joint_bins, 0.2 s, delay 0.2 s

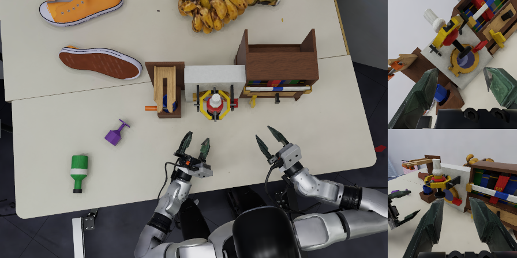R joints 1 -90 18 -59 67 -10 -37, 263 -106 203, 91 40 -9, 41 -91 1, 38. L joints -10 45 -35 -12 11 -14 20, 307 65 112, 81 -56 15, -31 -65 -70, 68. Camera 140 118 1106, 19 -4 -98, -21 -98 0

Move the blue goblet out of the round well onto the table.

128 128 129 128 127 129 128 122 122 118 132 149 102 116 120 212
